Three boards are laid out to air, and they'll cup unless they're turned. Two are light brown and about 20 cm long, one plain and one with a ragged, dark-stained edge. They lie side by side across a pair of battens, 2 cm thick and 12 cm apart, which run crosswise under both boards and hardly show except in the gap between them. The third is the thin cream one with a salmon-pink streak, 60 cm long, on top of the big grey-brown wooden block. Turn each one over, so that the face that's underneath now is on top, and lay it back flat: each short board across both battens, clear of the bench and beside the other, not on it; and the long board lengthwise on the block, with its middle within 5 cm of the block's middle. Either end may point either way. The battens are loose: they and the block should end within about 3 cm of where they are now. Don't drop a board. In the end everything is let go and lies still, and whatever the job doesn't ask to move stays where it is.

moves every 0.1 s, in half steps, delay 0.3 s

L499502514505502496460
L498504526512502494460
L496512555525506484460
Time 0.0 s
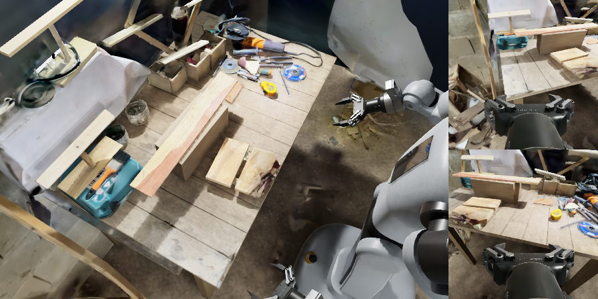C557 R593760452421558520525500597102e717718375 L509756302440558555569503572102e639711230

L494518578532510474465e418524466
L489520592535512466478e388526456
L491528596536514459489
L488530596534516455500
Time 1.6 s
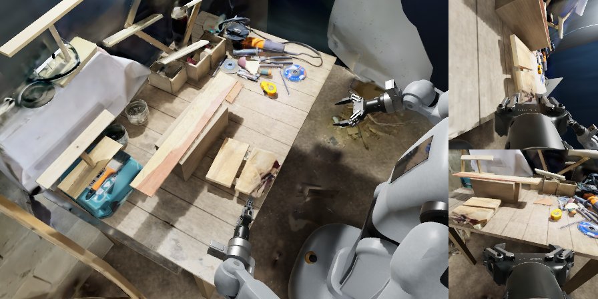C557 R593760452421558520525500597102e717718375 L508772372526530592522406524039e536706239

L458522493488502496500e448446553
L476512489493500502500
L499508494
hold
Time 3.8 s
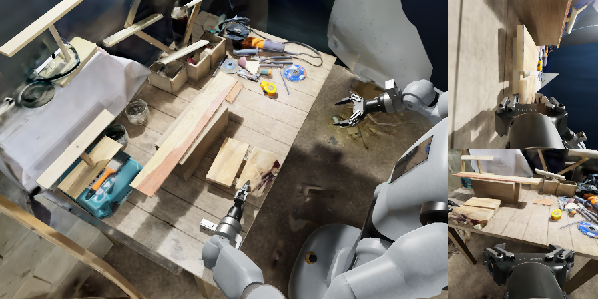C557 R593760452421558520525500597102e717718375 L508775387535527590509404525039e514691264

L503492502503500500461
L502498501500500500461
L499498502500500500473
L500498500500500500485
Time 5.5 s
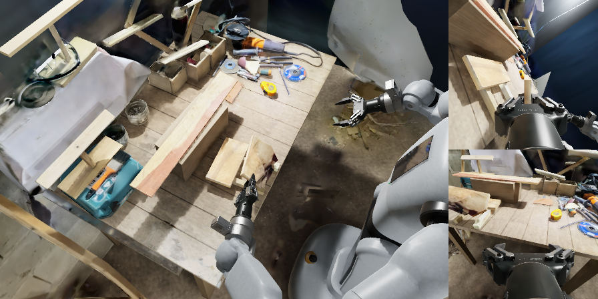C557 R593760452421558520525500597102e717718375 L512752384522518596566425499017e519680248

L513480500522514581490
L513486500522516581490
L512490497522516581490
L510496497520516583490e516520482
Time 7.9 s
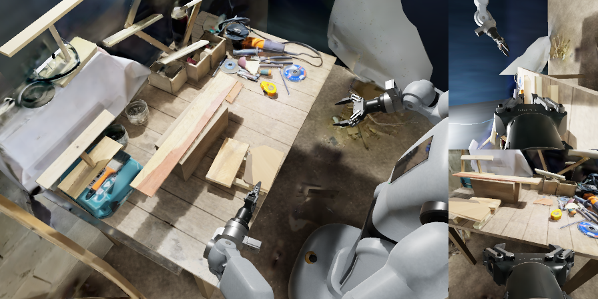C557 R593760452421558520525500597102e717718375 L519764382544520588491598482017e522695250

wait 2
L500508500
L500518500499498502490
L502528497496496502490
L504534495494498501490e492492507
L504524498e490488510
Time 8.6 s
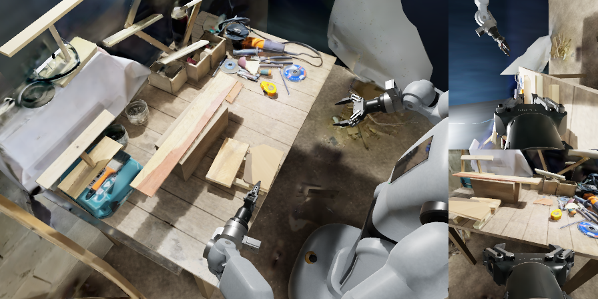C557 R593760452421558520525500597102e717718375 L518765382543519588491598483017e521695251

L500514500497500500490
L498506499499498502514
L500504497499498502512
L502508497497500500520e492486507
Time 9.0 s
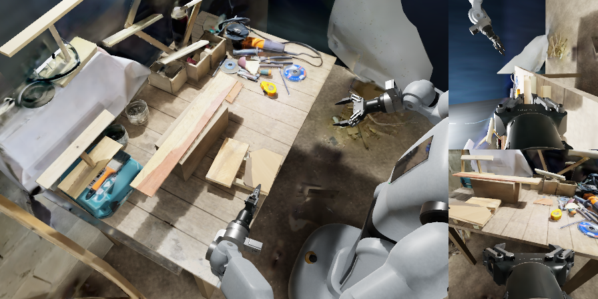C557 R593760452421558520525500597102e717718375 L519770382542522588491598480017e520695252

L502516497496500502513e490484510
L502526497492500504507
L501534496490500503500
L502532497492502504500
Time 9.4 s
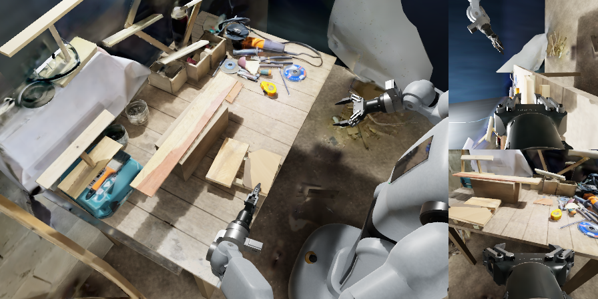C557 R593760452421558520525500597102e717718375 L518771382541523588490597479036e520694253

L502530497492502504500
L501524496493500502500
L500516497e492488511
L500510497e490488510
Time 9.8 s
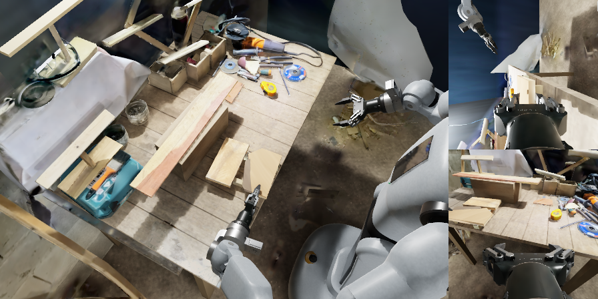C557 R593760452421558520525500597102e717718375 L519777382541529587487596474038e518693254

L501508496
L501506496
L500504497
L500504497
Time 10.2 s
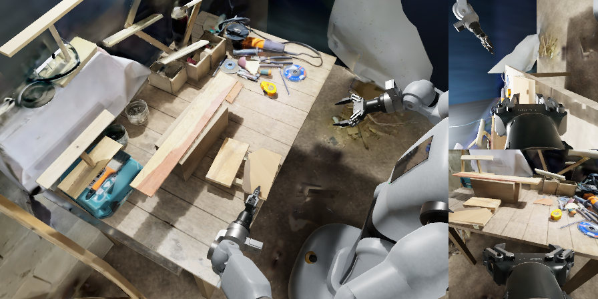C557 R593760452421558520525500597102e717718375 L518778382540530586487595473038e517692256

L500504497
L500504497
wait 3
L498500493
L495498486
L486496472
L480494460
L458492463
L442490471e491480508
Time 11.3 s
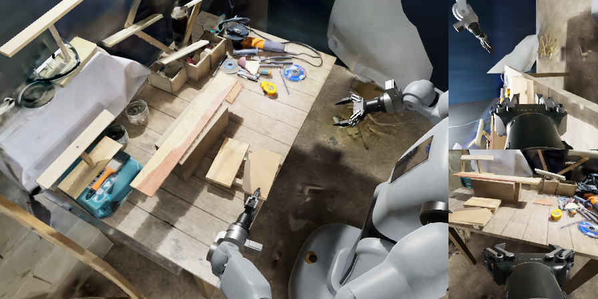C557 R593760452421558520525500597102e717718375 L518778379541530586487595472038e518691255

L424490501e479488534
L420496523
L418494536
L413496532
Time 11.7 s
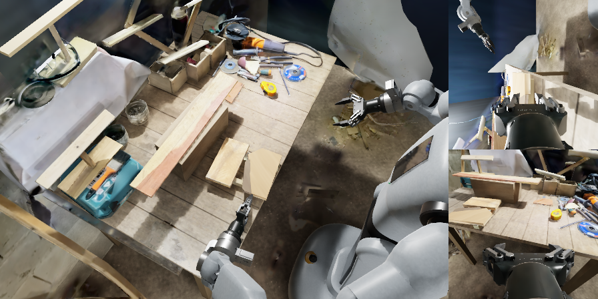C557 R593760452421558520525500597102e717718375 L507777373541531586487595472038e516690257

L412496534
L414498535
L428506529
L438510523
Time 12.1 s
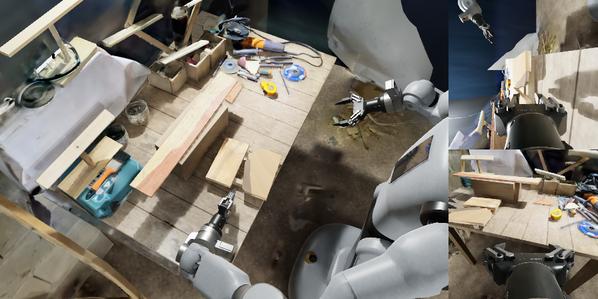C557 R593760452421558520525500597102e717718375 L492775381541530586488596473038e512691271

L456510512
L471508506
L484504501e499496514
L497502500e500498497
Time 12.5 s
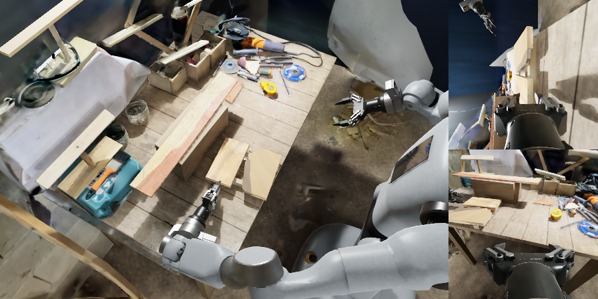C557 R593760452421558520525500597102e717718375 L481776387541530586488595473038e509690288

Le499496492
hold
hold
hold
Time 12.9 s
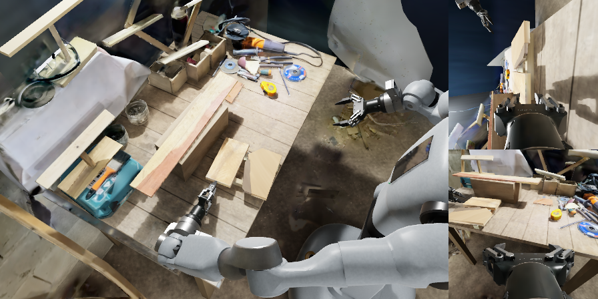C557 R593760452421558520525500597102e717718375 L479776387540531586487595472038e509690293

L502502507
L506506512
L514512528
L518514539
L522508541
L519504534
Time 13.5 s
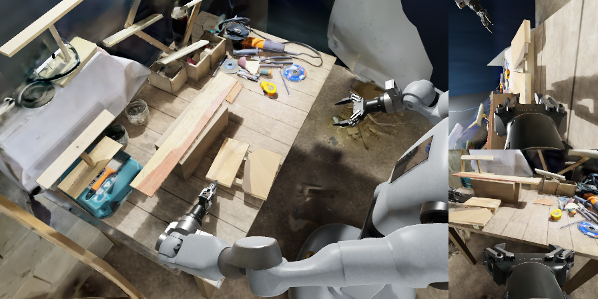C557 R593760452421558520525500597102e717718375 L480778389540531586487595472038e509691294

L514500525e496488515
L510498520e498486516
L507496508
L503492502501498498500
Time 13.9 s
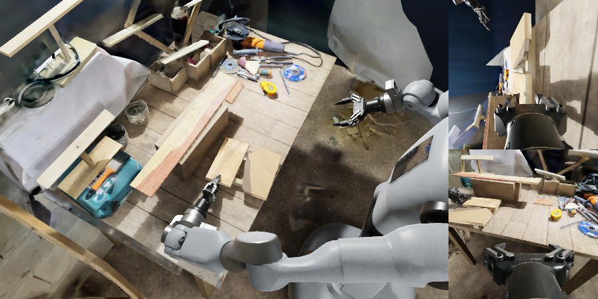C557 R593760452421558520525500597102e717718375 L483779396540531586487595472038e509691296

L500482503504498498500
L502474501507500498500
L499466504510500497500
L499464504511500496500e498490506
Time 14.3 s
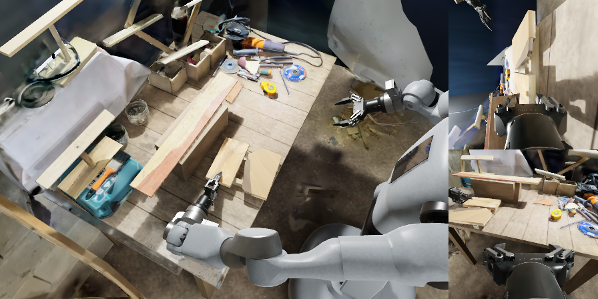C557 R593760452421558520525500597102e717718375 L484778397540530587488595473038e509690297

L500474503507500498500e497490508
L502486504503500500500
L502492504503500500463
L500498500503500500462
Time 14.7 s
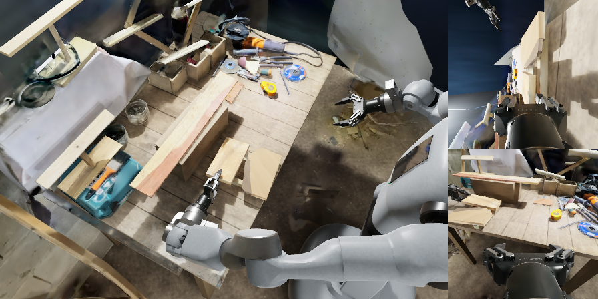C557 R593760452421558520525500597102e717718375 L484771397541524588490597478038e508688297

L500500500500500500474
L499498502500500500484
L499498502500500500484
L499498502500500500484
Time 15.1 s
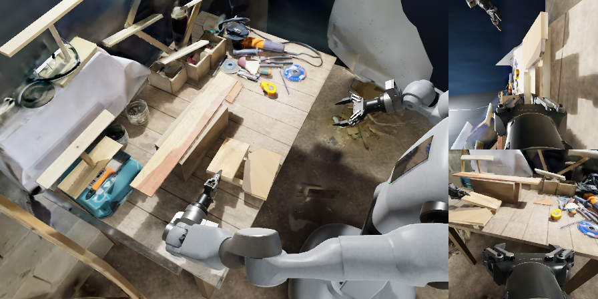C557 R593760452421558520525500597102e717718375 L484771397541523588491597479017e508688297

L499486502503500500490
L499474502
L512450497500488487490
L523434492494476475490
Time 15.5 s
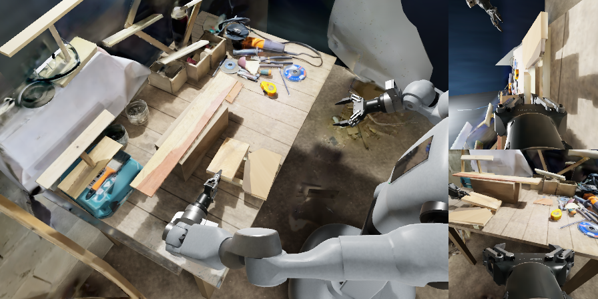C557 R593760452421558520525500597102e717718375 L484770397541523588491597479017e508685295

L551430488488464456490
L573434490483456442490
L580450487482460427490
L573460492487466418490
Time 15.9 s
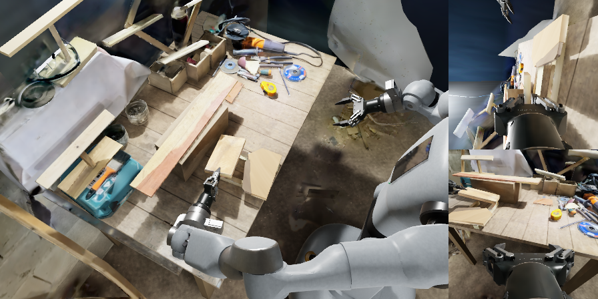C557 R593760452421558520525500597102e717718375 L484759396526522594510596475017e507673284

L554470495490470417490
L539476494492470417490e517498440
L528484496492474417490e519522432
L521482498496476415490
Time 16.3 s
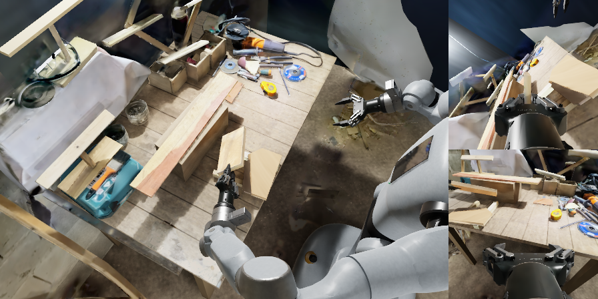C557 R593760452421558520525500597102e717718375 L494751393510523597568570477017e509661270

L514482505498478416490
L510490503498478413490e515538456
L509496502499478414490e519550452
L507496500499478414490
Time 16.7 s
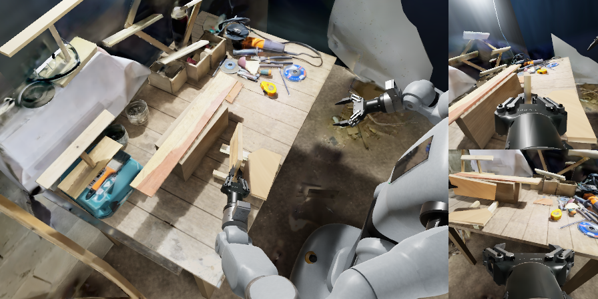C557 R593760452421558520525500597102e717718375 L497749392505524597599513492017e512663261

L502500507499482414490
L497504508499484414490
L484518505495490414490e500542503
L477520510495494414490e496548515
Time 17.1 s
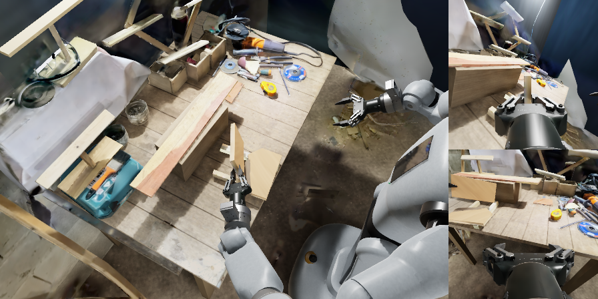C557 R593760452421558520525500597102e717718375 L498750393504523597586449509017e514670256

L458528513494500421490
L451540516494508428490
L441544516493510450490
L440542510494510465490
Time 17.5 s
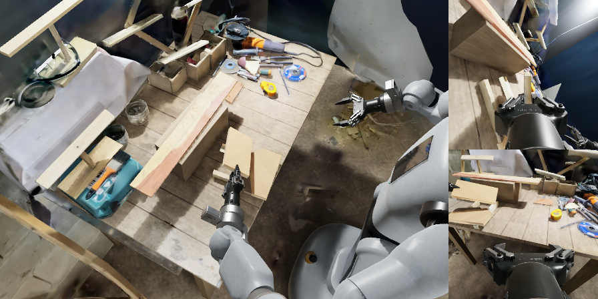C557 R593760452421558520525500597102e717718375 L496756394516522596536408515017e513678262

L452528507496508479490
L463520502497504488490
L480508500
L492504501
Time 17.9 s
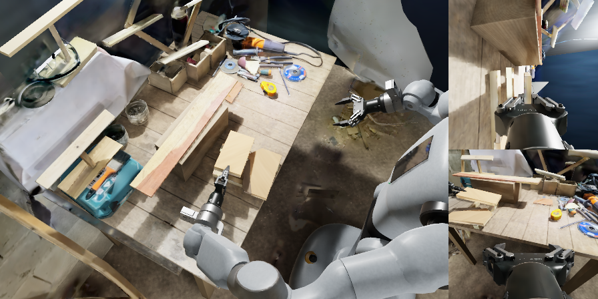C557 R593760452421558520525500597102e717718375 L489764397531519593508402518017e509686278

L494494501
L499492502
L499492502
L499492502
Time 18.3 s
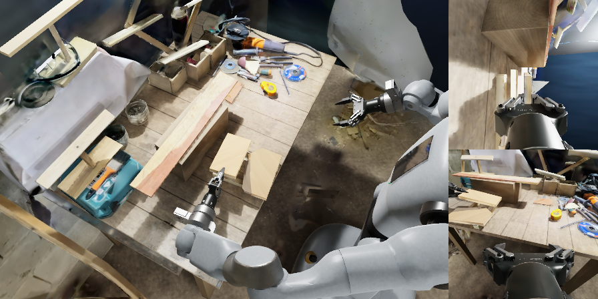C557 R593760452421558520525500597102e717718375 L486765397532520593506402519017e508687285

L500496503
hold
hold
hold
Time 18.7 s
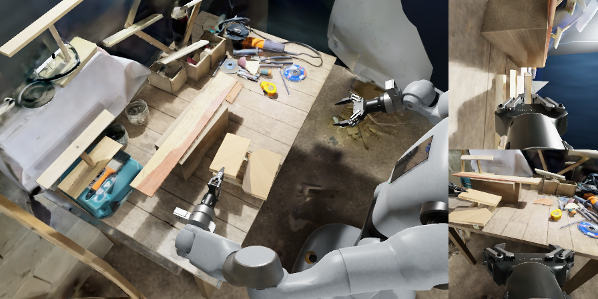C557 R593760452421558520525500597102e717718375 L486765397532519593506402519017e508687285

L497508500
L496518502499500502490
L493532500495500504490
L491536498493500502490
L492528497
L494518498
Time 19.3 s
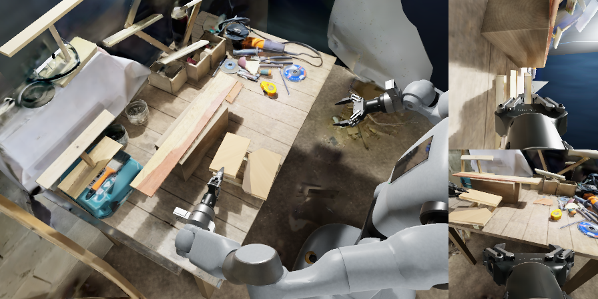C557 R593760452421558520525500597102e717718375 L485767398532520593506402519017e508688287

L494510498499498502514
L498508499499500502512
L501510498497500500520
L501518496494500501513
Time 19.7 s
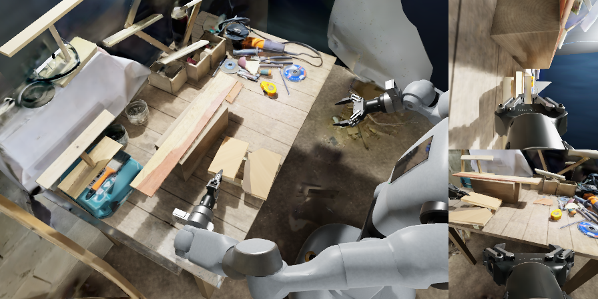C557 R593760452421558520525500597102e717718375 L484771398532522592507402521017e508689290

L501528496492500504508
L501536496490500503500
L502534497490500503500
L501532496490500503500
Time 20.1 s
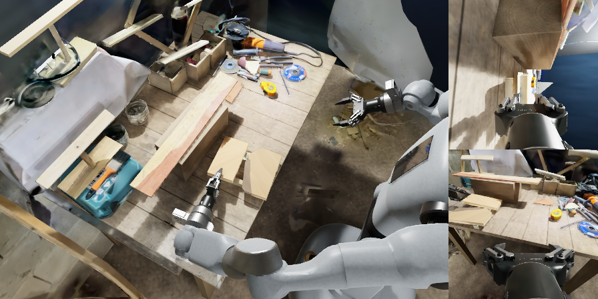C557 R593760452421558520525500597102e717718375 L484773397531525592508403523038e508689291

L501522496493500502500
L502516497
L500510497e499498512
L501510498e499498512
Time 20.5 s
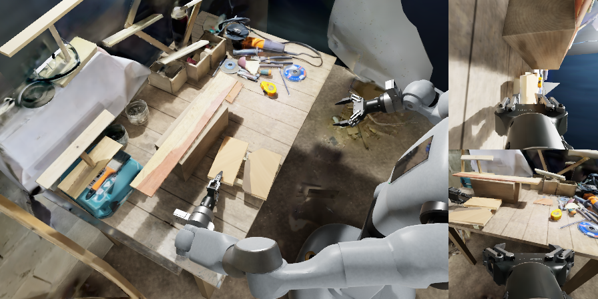C557 R593760452421558520525500597102e717718375 L484778397531530590510405528038e508689292

L501508496
L498506496
L500506497
L501506496
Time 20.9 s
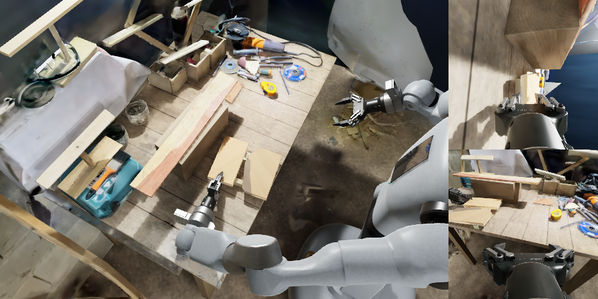C557 R593760452421558520525500597102e717718375 L484779397531530590509405529038e508689293

L500506497
L500504497
L500504497
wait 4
R486500502496504502460 L499500494
R469498504494508505460 L497498490
R432494507486514515460e474542528 L493496480
R406494509477520520460e454560535 L490494470
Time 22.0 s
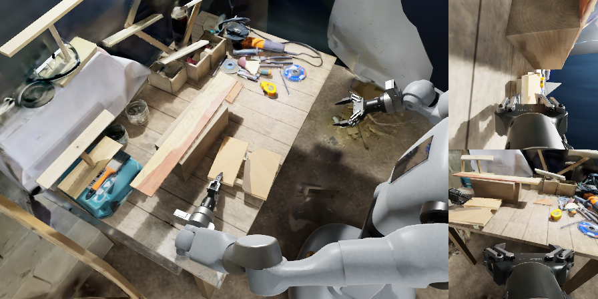C557 R592760453421558521526501597093e716720376 L484779397531531590510405529038e508689293

R387496510473522522469 L481490458
R375492514472526527482 L479486452501496498500
R370490513471526528494e417570538 L472478461506476499492
R373494510470522527500e405568524 L472470474508462499492
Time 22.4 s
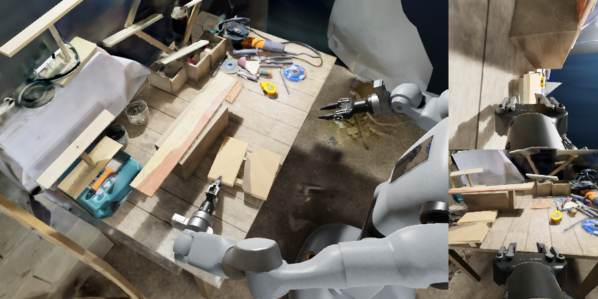C557 R576759455418552525539518591036e707731380 L482779391531531590510405529038e508688288

R372494504471520528500 L486462485512458494494
R371492498470522530500 L486454492515454496500
R372492487466522532500 L482456491514452498500e533508392
R373492480466522532500e400530480 L481458496514452498500e540526400
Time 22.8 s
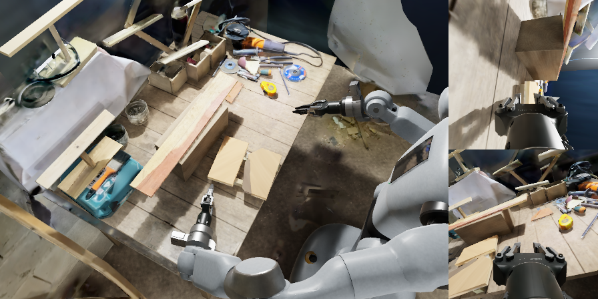C557 R550757458414540531548544576030e687745382 L474774383508527596503404527031e510684274

R376496469466520532500e429518502 L472454501516452499500
R378498459466516532500 L470456507514454501500
R382500447466516532500 L464460508513454502500
R386500439469514532500e452510537 L455462506513452502500e547584468
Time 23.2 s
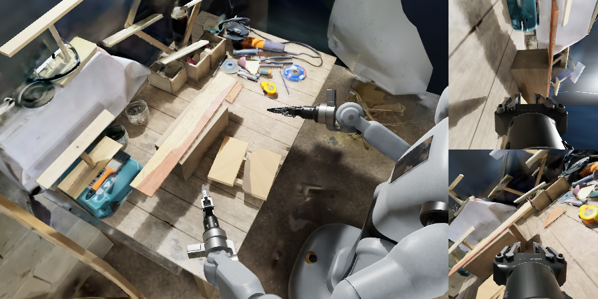C557 R525755456412527538545571554030e665753377 L466767380471518594496402518031e516687256

R390502427469512532500e453508542 L450462510514452505500
R395504424470510530500 L446460512514452505500
R396502419472508531500 L454466515511456506500e524580531
R396500419470508533500e423500552 L457470510509460504500
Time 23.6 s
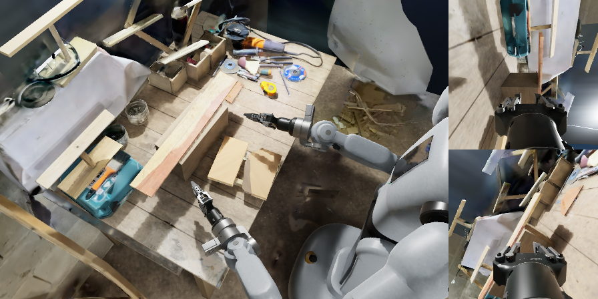C557 R502753446412515545530591529030e653755382 L455760380439510579496400509031e523700251

R410502430477504528500e425496556 L465478506506468505500
R423502440483502522500 L466480505506474505500
R449506462489502514500 L474488501503482502500e525548524
R464502471494500508500e461492526 L483492500502488501500e528544513
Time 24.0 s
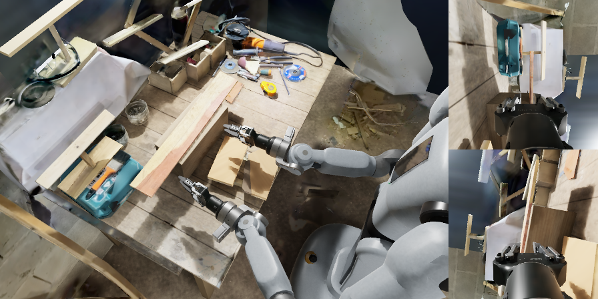C557 R483752431413503548507600507030e640756389 L446754383419502559498400502031e528714257

R484502488e480496520 L489498494502494501500
R492498494 L496498499
R499502502 L497498498
L498496499
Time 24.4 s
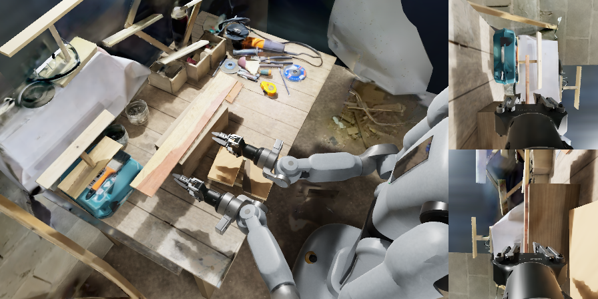C557 R475752425413500549500600500030e632755394 L443753383414500551500400500031e530720261

L498496499
hold
hold
hold
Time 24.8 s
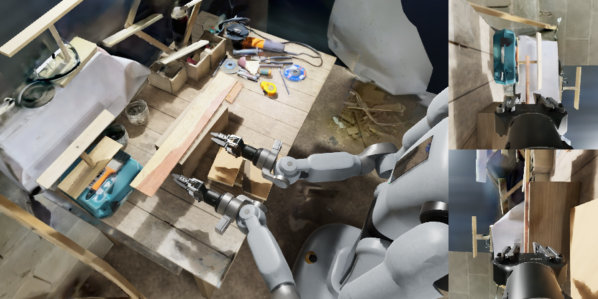C557 R475752425413500549500600500030e631755395 L443753383414500551500400500031e531721262

R497500500 L491498506
R496500502 L482498511
R491500506 L462498521e510524527
R487500508e484494528 L448500529e513534540
R486498509e483494532 L447506520
R485496506 L452506517
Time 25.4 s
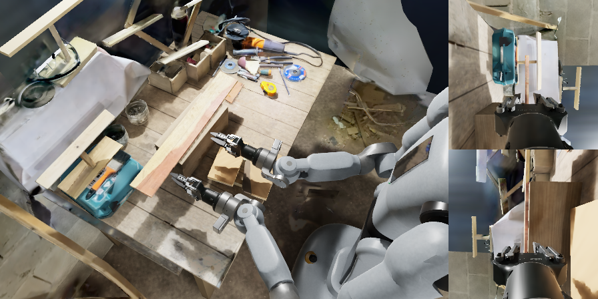C557 R474753426413500549500600501030e630754396 L439752386415499552501400500031e530722264

R490500503 L466500512e511522528
R494502501 L478500509e520528520
L488508499500498497470
Re496498512 L496504499500498497470
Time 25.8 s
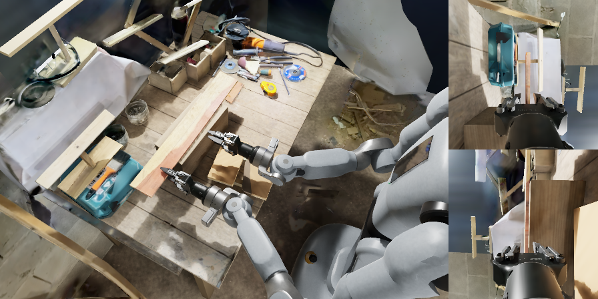C557 R472752428413500550500600501030e628753399 L431751391415499552501400500031e532726270

Re496498512 L498500499500498500481
L500502500500500500491
L500502500500500500491
L500500500500500500491
